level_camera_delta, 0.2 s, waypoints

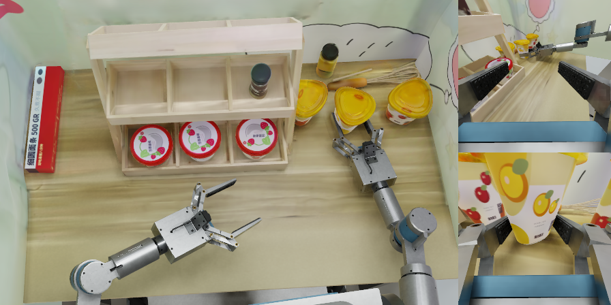R 299 1253 533, -23 24 94, 97 1 23, 65. L 41 1116 275, 80 35 49, 52 1 -85, 92. Camera 1277, 0 95 32, 100 0 0

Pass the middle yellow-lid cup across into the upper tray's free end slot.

R500500500500500500494 L500500500500500500502
